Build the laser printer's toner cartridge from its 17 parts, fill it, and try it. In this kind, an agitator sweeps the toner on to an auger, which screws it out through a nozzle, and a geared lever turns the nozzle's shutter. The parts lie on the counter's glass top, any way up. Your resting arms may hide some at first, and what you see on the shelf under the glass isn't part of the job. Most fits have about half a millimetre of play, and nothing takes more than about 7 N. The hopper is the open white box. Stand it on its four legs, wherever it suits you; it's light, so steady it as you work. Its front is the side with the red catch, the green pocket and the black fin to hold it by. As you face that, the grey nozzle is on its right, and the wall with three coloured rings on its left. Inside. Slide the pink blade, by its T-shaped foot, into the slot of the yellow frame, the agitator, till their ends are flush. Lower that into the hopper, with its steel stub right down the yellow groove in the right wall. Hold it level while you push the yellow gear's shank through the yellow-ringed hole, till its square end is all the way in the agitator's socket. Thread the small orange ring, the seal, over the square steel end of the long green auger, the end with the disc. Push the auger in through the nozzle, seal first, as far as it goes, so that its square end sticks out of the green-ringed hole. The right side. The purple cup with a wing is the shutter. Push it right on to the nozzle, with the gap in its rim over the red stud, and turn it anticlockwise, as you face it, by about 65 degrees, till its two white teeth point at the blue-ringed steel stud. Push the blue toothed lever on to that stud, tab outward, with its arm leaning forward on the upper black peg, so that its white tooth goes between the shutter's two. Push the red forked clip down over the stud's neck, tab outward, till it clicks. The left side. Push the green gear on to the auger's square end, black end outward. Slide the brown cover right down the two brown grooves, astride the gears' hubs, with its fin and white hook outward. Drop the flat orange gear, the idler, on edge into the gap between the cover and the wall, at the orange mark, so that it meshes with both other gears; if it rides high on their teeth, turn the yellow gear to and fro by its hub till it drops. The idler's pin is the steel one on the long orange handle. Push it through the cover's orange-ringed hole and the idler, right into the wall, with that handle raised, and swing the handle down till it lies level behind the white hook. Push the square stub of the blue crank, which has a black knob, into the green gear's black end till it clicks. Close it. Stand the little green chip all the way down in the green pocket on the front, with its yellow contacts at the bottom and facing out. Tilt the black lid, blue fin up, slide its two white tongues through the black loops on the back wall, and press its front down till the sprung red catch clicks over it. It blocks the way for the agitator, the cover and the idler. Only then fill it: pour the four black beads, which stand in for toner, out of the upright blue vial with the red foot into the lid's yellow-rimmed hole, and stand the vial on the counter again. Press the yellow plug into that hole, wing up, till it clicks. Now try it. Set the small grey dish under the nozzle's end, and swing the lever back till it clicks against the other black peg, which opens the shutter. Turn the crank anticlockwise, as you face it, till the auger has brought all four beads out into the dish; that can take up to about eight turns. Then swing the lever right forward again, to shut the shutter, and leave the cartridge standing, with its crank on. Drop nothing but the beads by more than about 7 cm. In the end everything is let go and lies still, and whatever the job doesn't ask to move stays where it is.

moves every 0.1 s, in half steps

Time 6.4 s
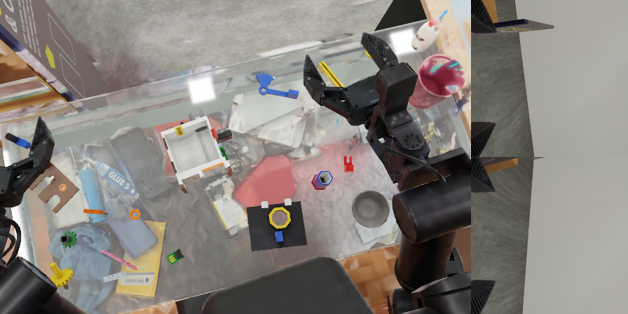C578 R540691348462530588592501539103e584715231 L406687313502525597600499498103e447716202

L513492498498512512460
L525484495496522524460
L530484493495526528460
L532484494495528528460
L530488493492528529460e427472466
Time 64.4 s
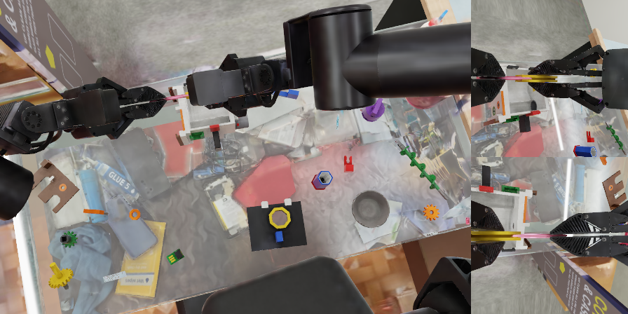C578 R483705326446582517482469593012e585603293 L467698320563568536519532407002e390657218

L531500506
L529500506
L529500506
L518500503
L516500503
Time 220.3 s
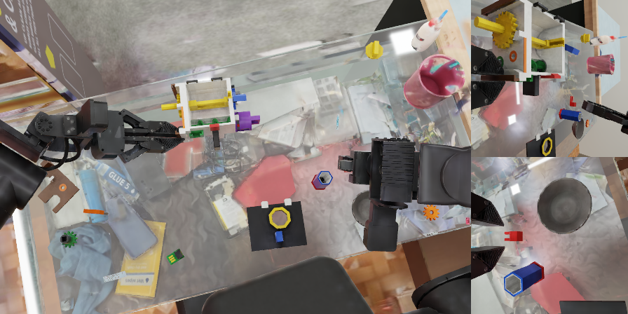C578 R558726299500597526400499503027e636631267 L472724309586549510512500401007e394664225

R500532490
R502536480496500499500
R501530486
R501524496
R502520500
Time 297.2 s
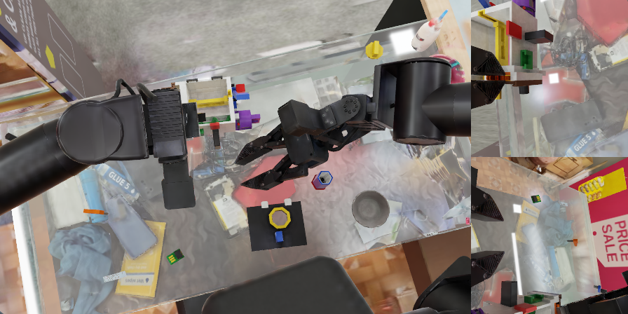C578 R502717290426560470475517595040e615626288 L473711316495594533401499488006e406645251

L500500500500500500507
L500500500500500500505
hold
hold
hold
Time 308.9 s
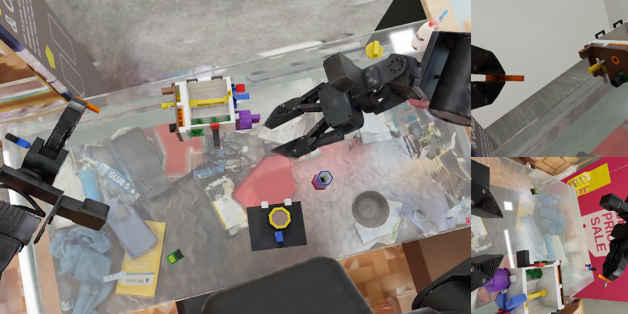C578 R515708305421555473480519596048e625627280 L428702320517548586453581464007e387645187

R502500509 L500490508490488490493
R502502502 L505490507
L497494504
L499494504
L500496502
L500496502
L500496502
L500496502
L500496502
hold
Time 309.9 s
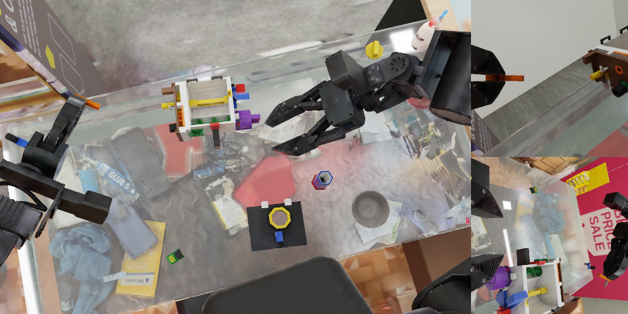C578 R515708306421555473480519596048e625627280 L428701320516550585457581460007e387645189

hold
hold
R503500505 L498500502489488492493
R504500511498502500500 L496500501478478486493
R504502513 L506494503477480483493
R504502511500502500500 L506494503477482481493
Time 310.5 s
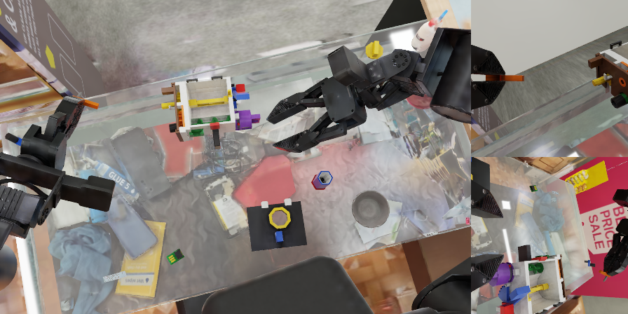C578 R516708307421555473482520596048e625627280 L427702320510562578473577442007e387646192

R502502511 L506494501475482481493
R500504510500502502500 L506494499475482481493
R500506510 L509492498475482481493
R500506510498502502500 L509494496475482481493
R498504510 L511494494475484481493
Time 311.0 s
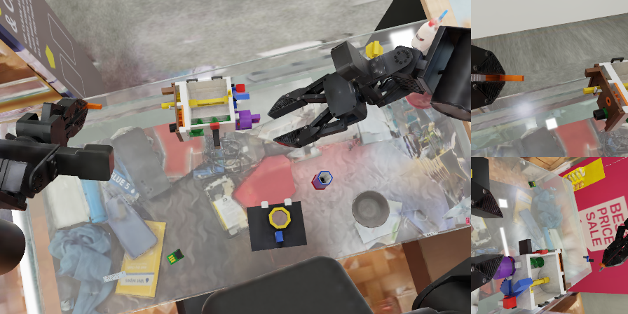C578 R516709310419553475483521596048e624628281 L429703318511578562498562422007e386646201

R498506510 L512494492473484481493
R498508510 L511494494474484479493
R499508508500502500500 L513494494475486479493
R497508507 L512496492475486479493
R497508507498502502500 L514496492474484479493
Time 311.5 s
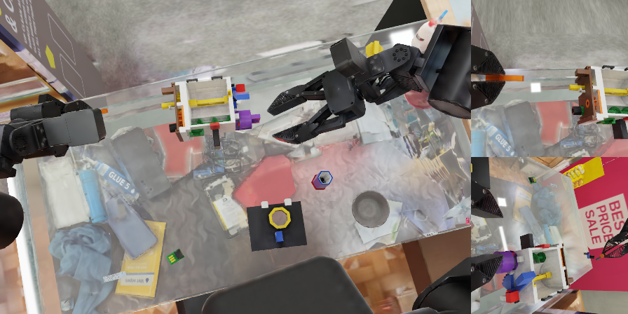C578 R516711312419553475484521597048e623629283 L432703314520589542520538410007e387646210

R497508507 L513498494474484479493
R497510506 L517498495474486477493e507514536
R495508507 L517500495474488475493e508516532
R495508507500500502500 L520508494475488473493
R495508505 L517512495475486473493
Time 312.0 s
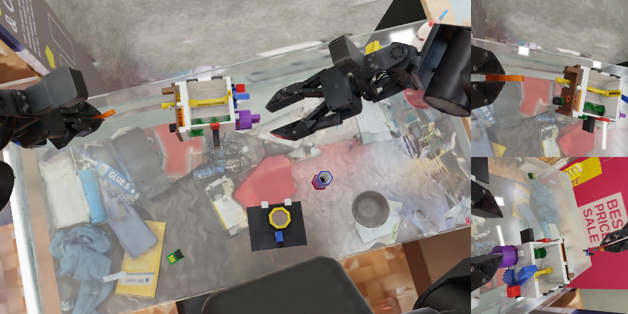C578 R515713314418551476485521596048e621630285 L436703312536590524537509408007e389648218

R495512505 L519510497475486473493
R495510505498502500500 L521512498475488471493
R495510505 L521512498477490469493
R495510505 L518514499477490469493
R493508507 L520516500477490469493
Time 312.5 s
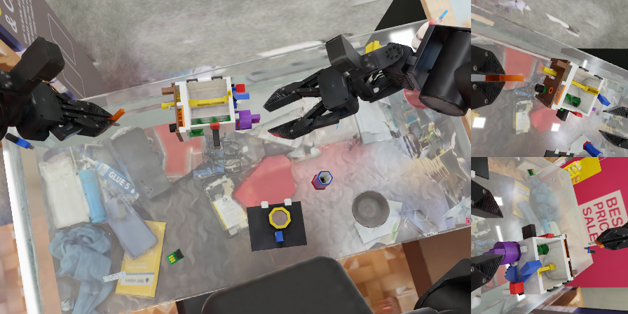C578 R514716316418551476486522596048e619631286 L442705311558581510545479413007e391652224

R495508507500500502500 L524516503480490468493
R495508507 L524518503480490468493
R495512505 L524520503480490466493
R493510505500502500500 L526522503482490466493
R495508505 L524524504482492466493
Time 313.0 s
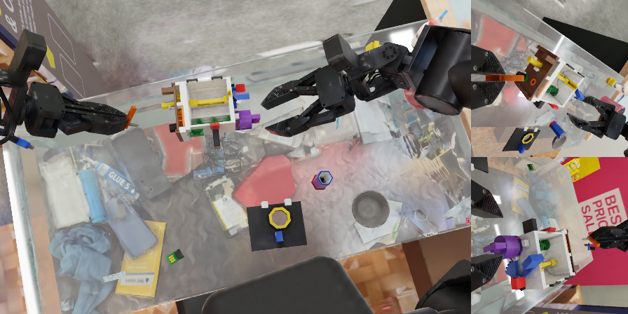C578 R513718318417550477487522597048e617633288 L448709312579561504541452423007e394659228

R495508505 L526524505482492464493e521548518
R495508507500500502500 L527524507482490464493e523550517
R493510505 L530524504480492464493
R495510505498500502500 L528526503482492464493
R493508505 L528524505482492464493
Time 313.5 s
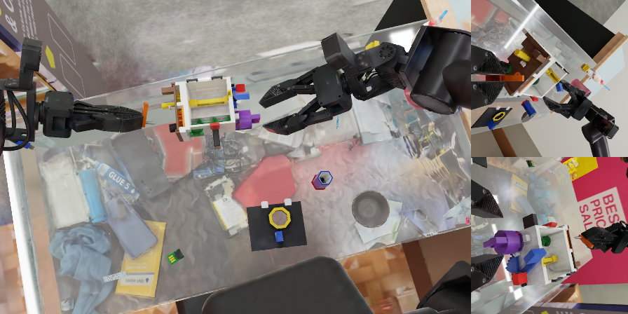C578 R512720319416549477487523596048e616635290 L455713314594533503527430434007e399669233

R495510505 L524524504484492466493
R495508503500502500500 L521520506487492473493
R495506503 L516516503488494479493
R496502501 L510510500494498487493
R496502501 L508508500496498489493
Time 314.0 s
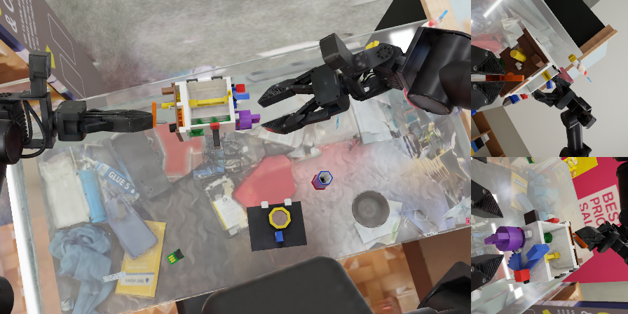C578 R511722320416549478488523597048e615636290 L459716315599514506515420442007e404675236

R497502504 L508506501492496486493
R497502504 L510510502493496484493
R496502501 L512512502493496484493
R496502501 L512510500492498486493
L506506499495500493493
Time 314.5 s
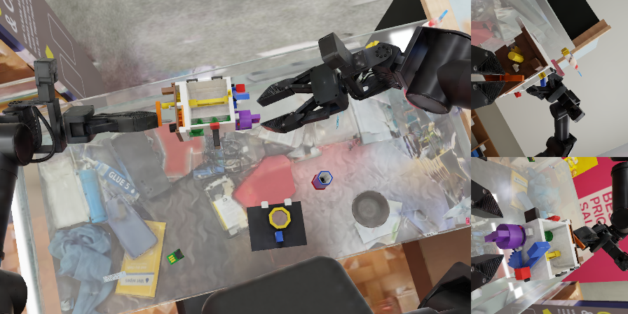C578 R511723321416549478488523597048e614636291 L462717316600503508507415447007e407679237

L502504498
hold
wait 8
R487508495498500502500
R475514493496500501500
R477516492
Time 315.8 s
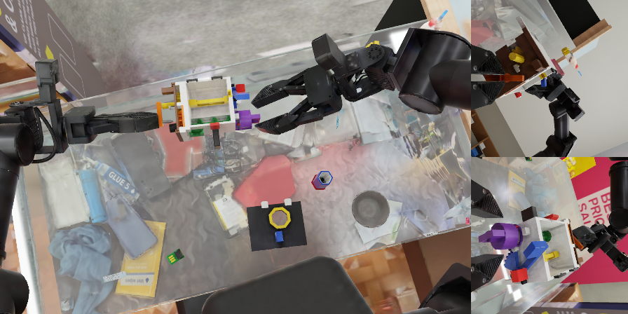C578 R508724320415548477488525596048e611637293 L462718316600503508507415448008e407679237

R483512495
R485510495
R487508495
R493506497
R492506499
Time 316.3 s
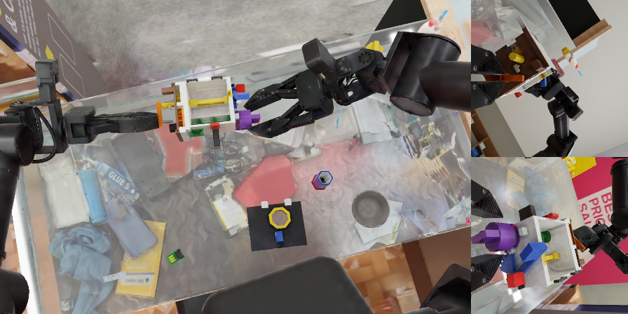C578 R505726319415548477488525596048e609639294 L462718316600503508507415448008e407679237

R490506498
R488508498
R488508498
R494504499
hold
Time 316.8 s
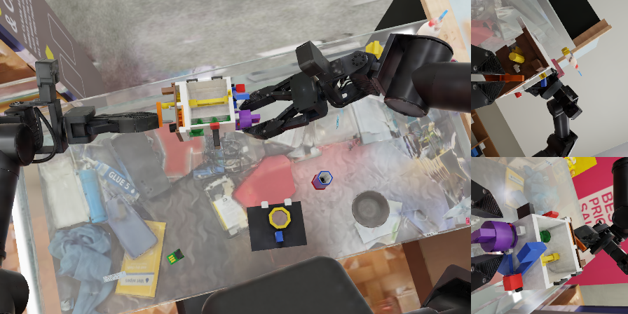C578 R502727318415548477488525596048e607640295 L462718316600503508507415448008e407679237

hold
hold
R500500500500500500460
R500500500500500500460
R500500500500500500462
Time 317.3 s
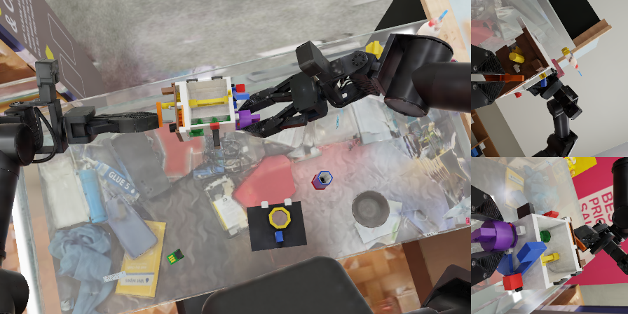C578 R502727318415548477488525596039e607640295 L462718316600503508507415448008e407679237

R500500500500500500463
R500500500500500500463
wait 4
L506500503501496494493
L511500504502494490493
L512504502501496492493
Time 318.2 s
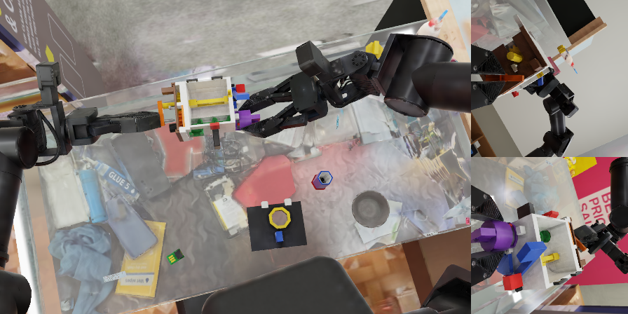C578 R502727318415548477488525596039e607640295 L463718316599499510504415447008e408681236

L506502501
L504498501
hold
L502500502
hold
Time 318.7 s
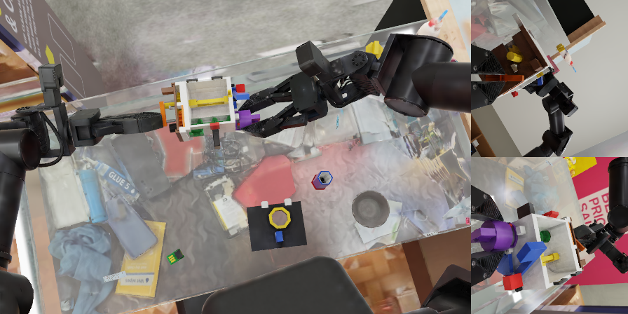C578 R502727318415548477488525596039e607640295 L464718316599498511503415447008e408681236

hold
L502498502
L502496502
L502496502
L502498500
hold
L502498500
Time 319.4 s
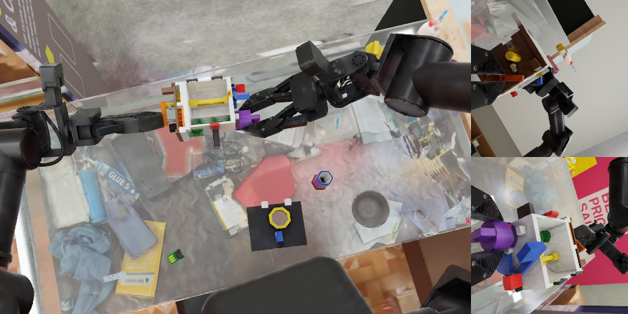C578 R502727318415548477488525596039e607640295 L464718316599497510503416447008e408682236

L506500501
L510500502
L506500501
hold
hold
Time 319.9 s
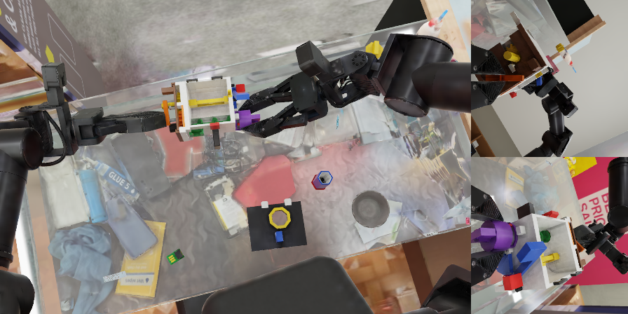C578 R502727318415548477488525596039e607640295 L465718316599498511504416447008e409682236

hold
L508500501
L512500502
L514500501
L512500500
L514500501
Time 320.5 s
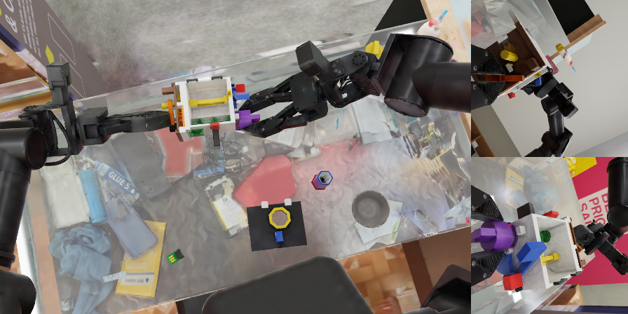C578 R502727318415548477488525596039e607640295 L468718317599498511504416447008e409682236

L514500501
L508500501
hold
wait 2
L502500500482502499493
L500500500466502498493
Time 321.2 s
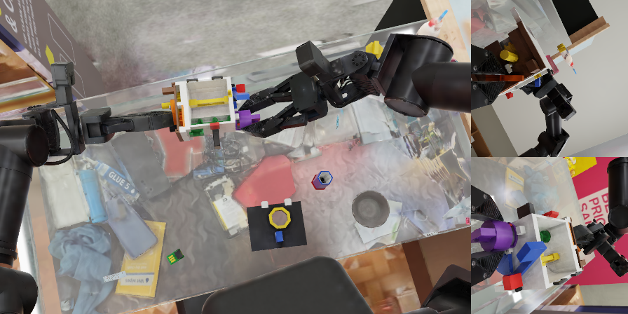C578 R502727318415548477488525596039e607640295 L469718317599498511503411455008e410682238

L500500502462502497493
L502500502462500497493
L502500502462500497493
L502502502462500495493
L502500502462500495493
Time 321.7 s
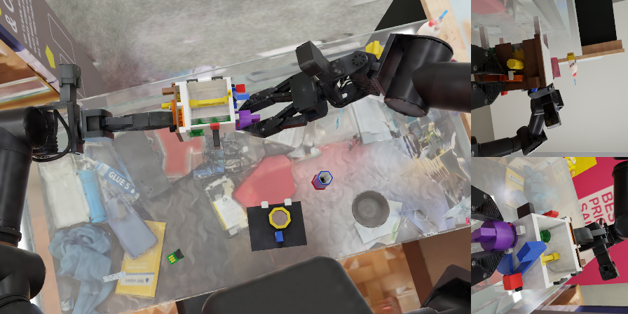C578 R502727318415548477488525596039e607640295 L469718317599497511498401489008e414679246

L502500502462500497493
L500500502478500498493
hold
hold
hold
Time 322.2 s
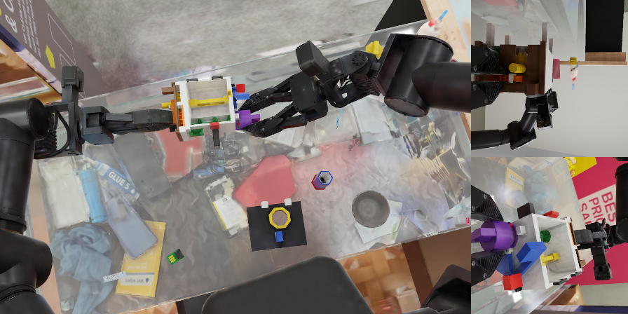C578 R502727318415548477488525596039e607640295 L469718317599497512497400502007e416677250

hold
L502502500500500500514
L502502500500500500507
hold
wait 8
L486500499
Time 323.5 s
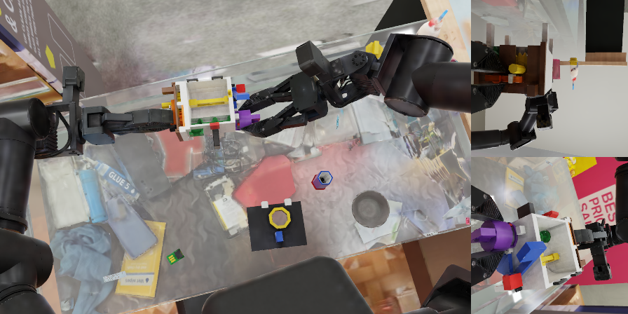C578 R502727318415548477488525596039e607640295 L469718317599497512497400502014e417677250

L476500497
L476500499
L486498499
L492498500
L490496500
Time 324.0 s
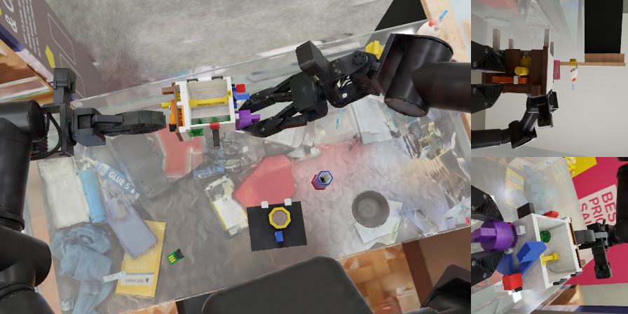C578 R502727318415548477488525596039e607640295 L464719316599497512497400502014e417676251

L488498500
L488498500
L488498500e500484510
L490496500e500484510
L490502500
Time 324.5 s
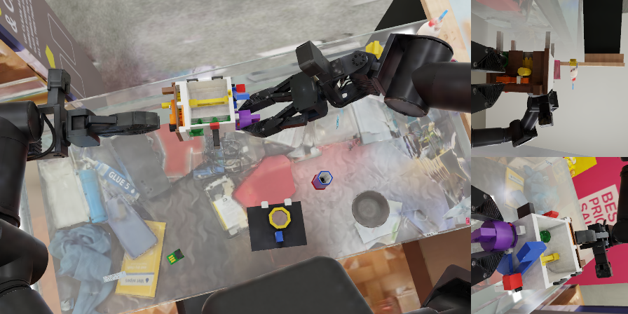C578 R502727318415548477488525596039e607640295 L461719316599497512497400502014e417674252

L496496501
L502496500
hold
hold
hold
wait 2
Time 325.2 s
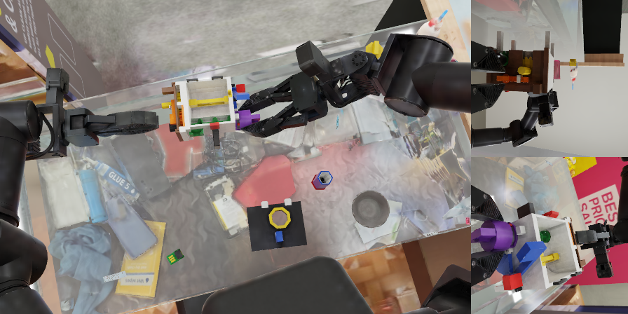C578 R502727318415548477488525596039e607640295 L461719316599497512497400502014e416673252

L486496499510508510515
L470492496523516521515
L464484499526518521512
L462484497526518521500
L464486495526518521500
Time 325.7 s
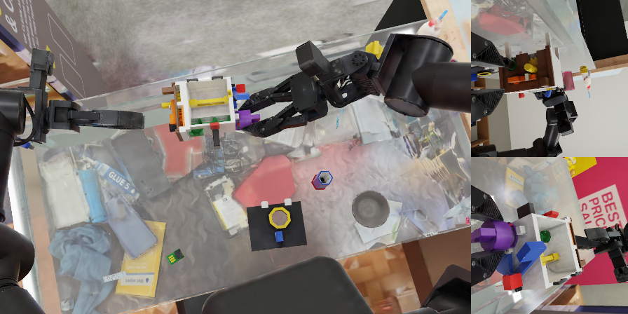C578 R502727318415548477488525596039e607640295 L454717315599513499513402482029e413667253

L462484497526518521500
L462484497526518521500
L462484497526518521500
L462486495526518523500
L462486495526518523500
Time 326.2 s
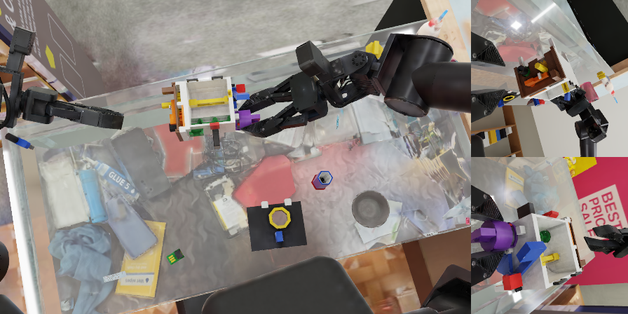C578 R502727318415548477488525596039e607640295 L444714314593534488526414457029e408660250

L460486496526518521500
L460488496525518521500e480462488
L462490497525520521500e480460486
L458490496526520523500
L458490496526520523500
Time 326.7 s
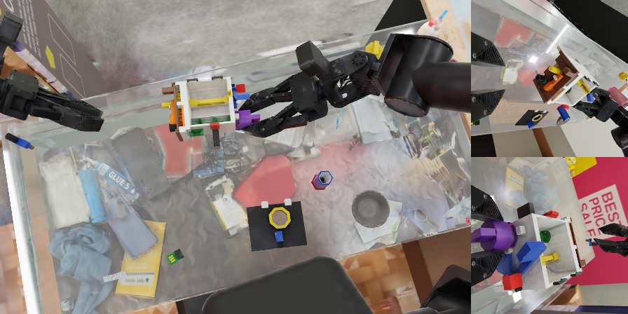C578 R502727318415548477488525596039e607640295 L434712313582555483531433433029e403652246

L458490494524520523500
L460494496523520521500
L460496496523522521500
L458500494522522523500
L458500494522522523500
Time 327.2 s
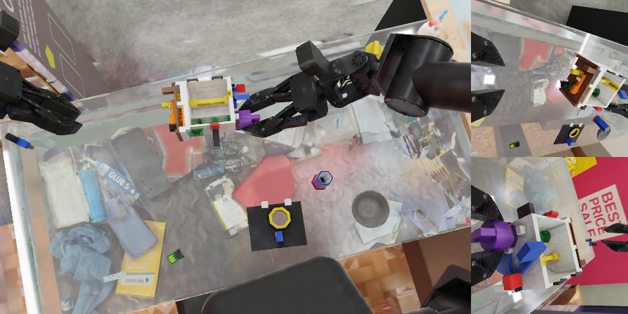C578 R502727318415548477488525596039e607640295 L424711312565574482527455415029e398647241

L458502494521524520500
L458502496519524520500
L456506496518524522500e492478488
L456508496518526522500e490478486
L454508493516526523500
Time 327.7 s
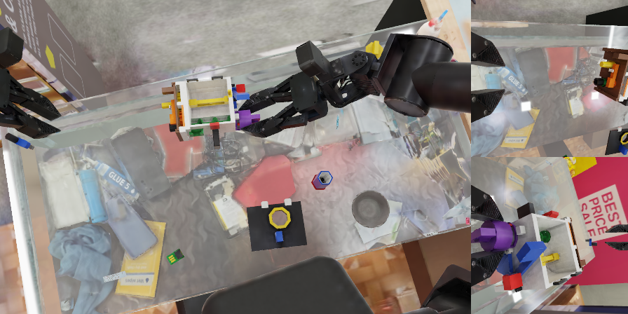C578 R502727318415548477488525596039e607640295 L413713311545588484513476404029e396643237

L456512494516526521500
L456514494514528521500
L454516493514528521500
L458516496514528521500
L456518494512526521500
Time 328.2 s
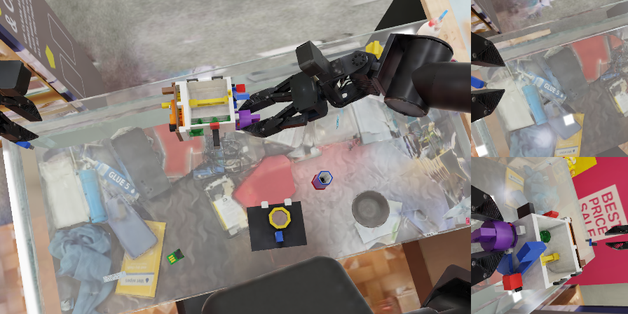C578 R502727318415548477488525596039e607640295 L401717311523597488491490401029e394642234

L456518494512526521500
L456518494514526521500
L474510495508516514500
L479508494506514511500
L474510497508518514500
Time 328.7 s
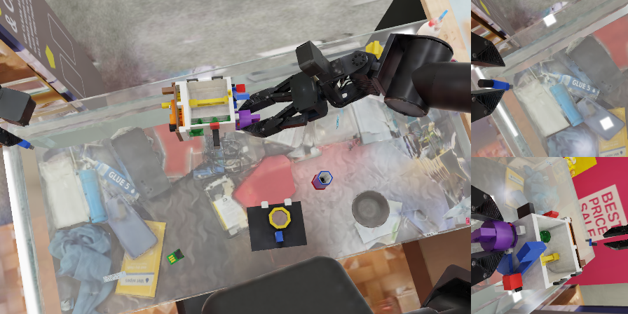C578 R502727318415548477488525596039e607640295 L393720310506600495473497404029e392642230

L473510493508516512500
L485506495505510507500
L487506495503508507500
L486506497503508507500
L486506497503508507500
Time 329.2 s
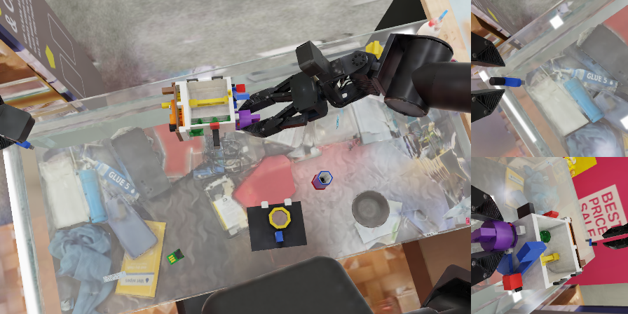C578 R502727318415548477488525596039e607640295 L389721309499600500464499407029e391642227

L486506497505508507500
L486506497505510507500
L485506495503510507500
L491504496501506504500
L496502497
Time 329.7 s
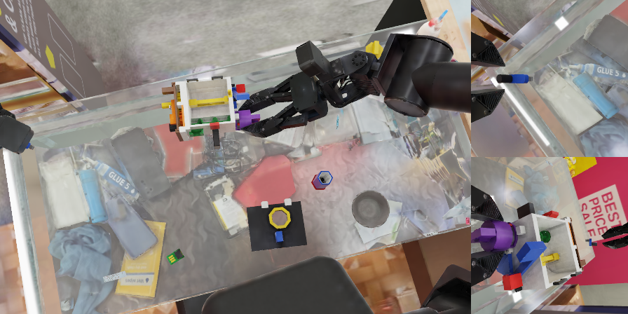C578 R502727318415548477488525596039e607640295 L386722309494600503458500409029e391642226

hold
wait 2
L507518495
L512532492500498502500
L514536488
L510530492
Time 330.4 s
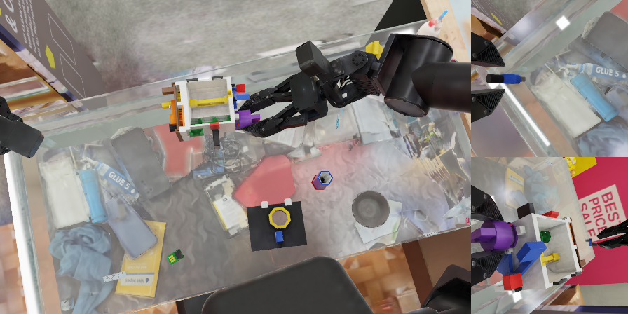C578 R502727318415548477488525596039e607640295 L388727308493600503459500409029e390643225

L505524495
L503522496
L503518496
L502516498
L500516498
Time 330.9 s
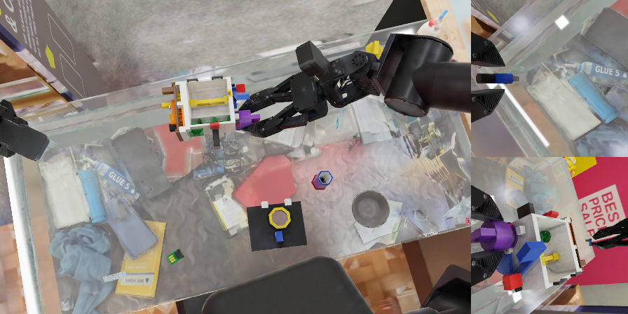C578 R502727318415548477488525596039e607640295 L388731308493600503459500409029e390644225

L498516498
L498516498
L500510500
L500506500
hold
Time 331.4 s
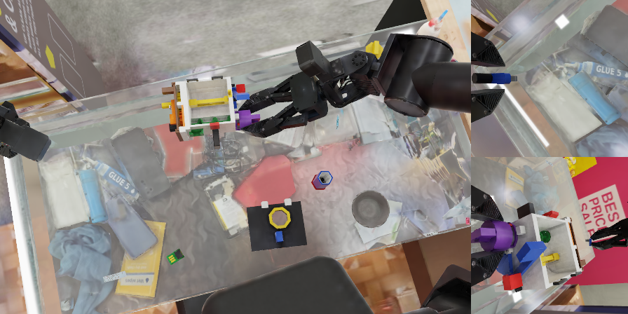C578 R502727318415548477488525596039e607640295 L388733308493600503459500409029e391644226

hold
hold
L500502498500500500470
L500502498500500500470
L500500498500500500480
